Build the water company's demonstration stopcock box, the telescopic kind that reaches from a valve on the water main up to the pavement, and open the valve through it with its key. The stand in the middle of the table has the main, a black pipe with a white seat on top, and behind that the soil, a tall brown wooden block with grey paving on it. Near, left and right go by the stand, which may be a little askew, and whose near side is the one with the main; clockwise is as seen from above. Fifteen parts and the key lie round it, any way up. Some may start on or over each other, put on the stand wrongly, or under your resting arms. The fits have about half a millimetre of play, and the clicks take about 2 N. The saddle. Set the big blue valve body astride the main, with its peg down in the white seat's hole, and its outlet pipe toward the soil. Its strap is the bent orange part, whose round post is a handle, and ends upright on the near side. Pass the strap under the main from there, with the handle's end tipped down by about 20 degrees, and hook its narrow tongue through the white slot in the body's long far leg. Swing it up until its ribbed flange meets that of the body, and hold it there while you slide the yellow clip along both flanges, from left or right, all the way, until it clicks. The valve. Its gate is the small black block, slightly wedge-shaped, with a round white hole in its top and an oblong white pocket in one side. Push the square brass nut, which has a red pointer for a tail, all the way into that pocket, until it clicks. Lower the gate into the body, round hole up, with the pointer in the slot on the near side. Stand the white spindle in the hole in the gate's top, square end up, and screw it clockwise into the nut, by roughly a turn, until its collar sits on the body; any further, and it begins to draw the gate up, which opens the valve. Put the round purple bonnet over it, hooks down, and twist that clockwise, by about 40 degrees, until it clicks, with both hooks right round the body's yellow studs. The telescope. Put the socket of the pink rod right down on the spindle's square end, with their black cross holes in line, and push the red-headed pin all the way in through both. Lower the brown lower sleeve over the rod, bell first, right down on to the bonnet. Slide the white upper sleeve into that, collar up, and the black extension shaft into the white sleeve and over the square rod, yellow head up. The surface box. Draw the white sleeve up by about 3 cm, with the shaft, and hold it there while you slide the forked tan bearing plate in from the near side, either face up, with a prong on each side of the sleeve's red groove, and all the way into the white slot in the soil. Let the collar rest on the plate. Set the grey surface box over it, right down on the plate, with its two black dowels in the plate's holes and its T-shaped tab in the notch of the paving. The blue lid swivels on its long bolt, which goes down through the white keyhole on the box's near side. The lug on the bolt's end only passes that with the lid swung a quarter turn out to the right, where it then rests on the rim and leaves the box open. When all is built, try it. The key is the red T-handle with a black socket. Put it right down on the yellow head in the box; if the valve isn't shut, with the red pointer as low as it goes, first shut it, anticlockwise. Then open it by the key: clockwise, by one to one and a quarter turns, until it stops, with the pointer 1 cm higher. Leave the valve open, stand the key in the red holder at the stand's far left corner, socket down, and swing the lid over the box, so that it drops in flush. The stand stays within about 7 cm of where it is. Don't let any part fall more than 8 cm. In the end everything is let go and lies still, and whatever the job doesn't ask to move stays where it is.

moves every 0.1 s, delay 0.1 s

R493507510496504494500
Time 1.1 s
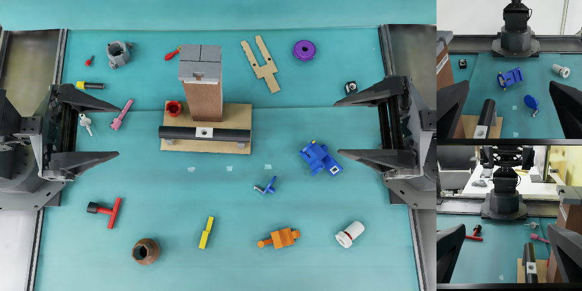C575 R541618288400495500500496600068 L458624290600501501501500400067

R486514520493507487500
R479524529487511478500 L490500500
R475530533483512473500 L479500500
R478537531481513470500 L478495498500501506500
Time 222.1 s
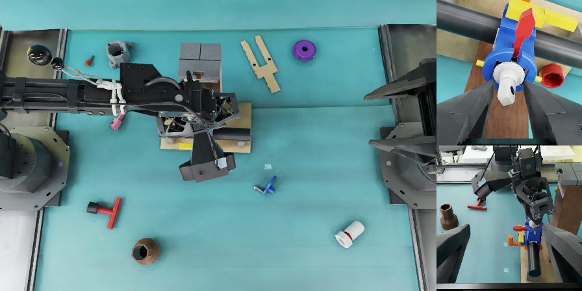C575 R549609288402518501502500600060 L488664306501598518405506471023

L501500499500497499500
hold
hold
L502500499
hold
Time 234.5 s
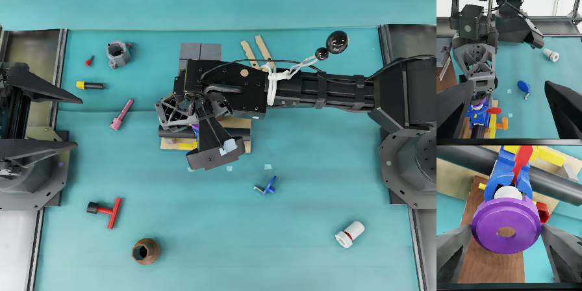C575 R488657308496599513405501469057 L449609288599517498498500400059

R499496496
R499496497
R499496497
R499496497
R500497499
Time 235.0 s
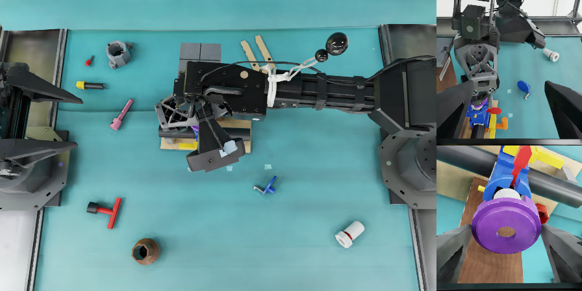C575 R488657308496599513405501469057 L449609288599517498498500400059

R500497500
R500496500
R500497501
R500497500
R499497500
R499497500
R499497500
R500497501
R500498500
R500497501
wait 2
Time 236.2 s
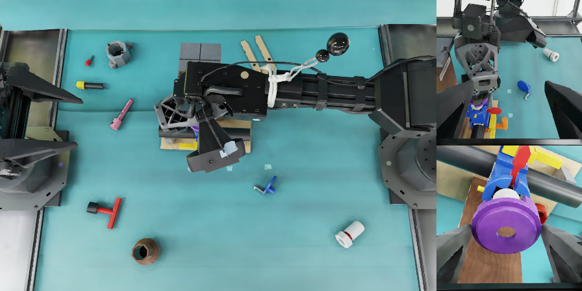C575 R488656307496599513405500469057 L449609288599517498498500400059

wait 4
R500499499500500501490
R501500498500500502490
R501502498
R502505498
R502509498
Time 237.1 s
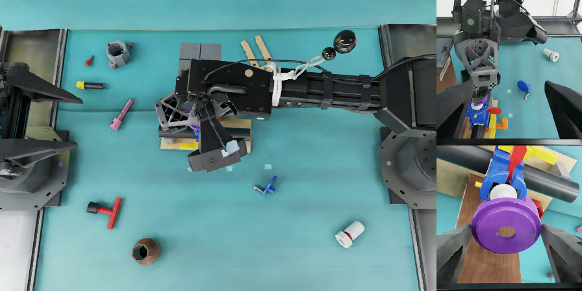C575 R488655307493599513405497469057 L449609288599517498498500400059

R502509498
R503509499
R502508498
R502509498
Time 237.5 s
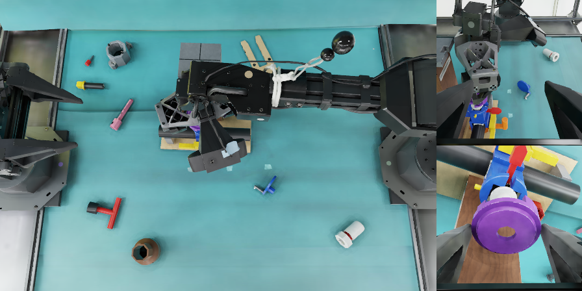C575 R488656307493599513405497469057 L449609288599517498498500400059

R502509498
R502511499
R502512499500499499490
R502513499
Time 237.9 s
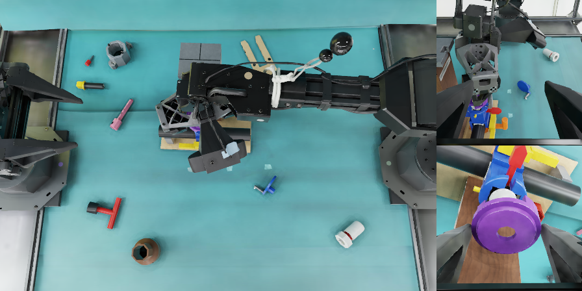C575 R488657307493599513405497469057 L449609288599517498498500400059

R502513499
R502511499500498498490
R503510499
R503510499
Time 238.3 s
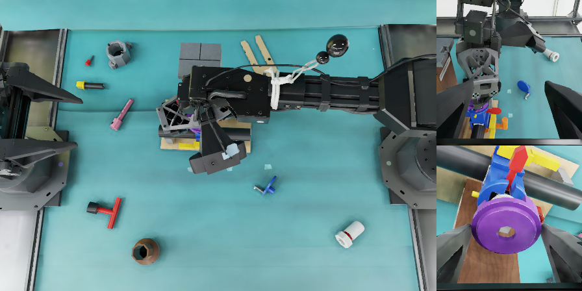C575 R488659307492599513405497468057 L449609288599517498498500400059

R502513499
R502514499500500498490
R502514499
R502513500
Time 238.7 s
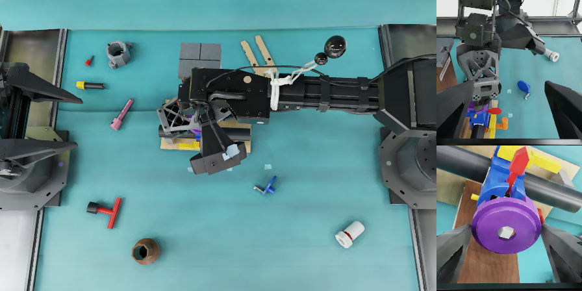C575 R487661307492599513405497468057 L449609288599517498498500400059

R502514499
R502516499
R503518499500500497490
R503518500500500497490
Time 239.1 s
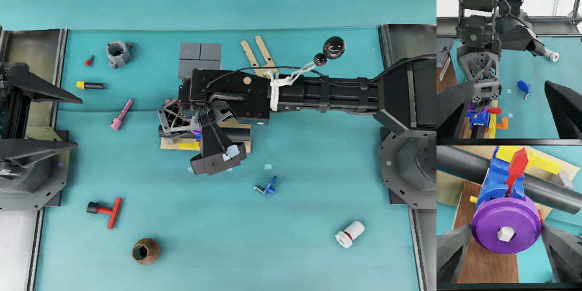C575 R487662307492599513406497467057 L449609288599517498498500400059

R503517499500500497490
R503514499
R503514499500501497490
R503514499500501497490
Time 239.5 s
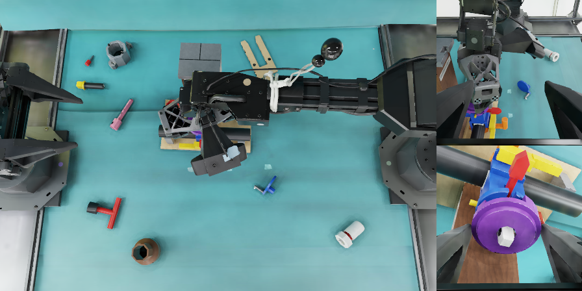C575 R487663307492599513406497467057 L449609288599517498498500400059

R503513499500500497490
R503513499499500497490
R502511499
R502511499
R502511499
R502512499
R503513499499500497490
R501506499499500498490
R499497499500500500490
R499495500500499501490
R498492500
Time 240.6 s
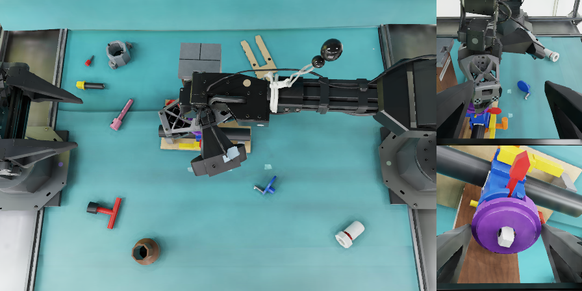C575 R488663307492599514405497468057 L449609288599517498498500400059

R497489500500499502490
R497485500501499503490
R499488500500499501490
R501491498499499498490
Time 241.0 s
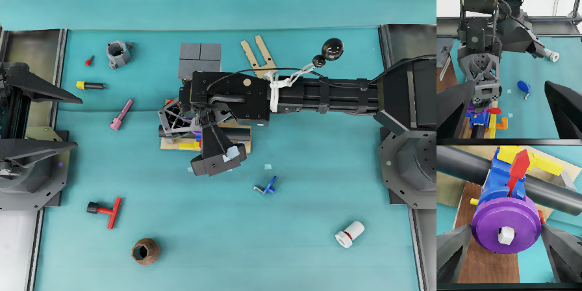C575 R488662307492599514405497468057 L449609288599517498498500400059

R502494497499500498490
R502499498
hold
hold
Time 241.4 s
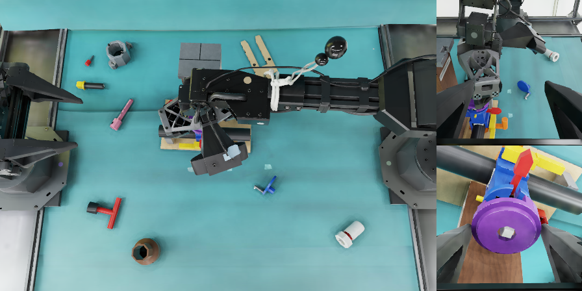C575 R488660307494599513405499468057 L449609288599517498498500400059

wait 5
R499501499500500499490
R499503500
R498504499
R498506499501500499490
